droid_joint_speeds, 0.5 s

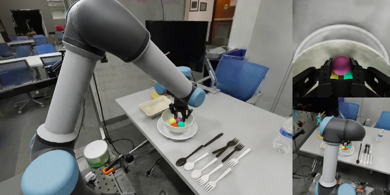R joints -178 -59 103 -134 -90 -18, 597 153 45, 0 0 -100, 34 -94 0, 34. Camera 94 -324 575, 45 75 -49, 84 -54 -5

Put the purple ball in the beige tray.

[0.05, -0.23, -0.07, 0.29, 0.01, 0.35, 0.60]
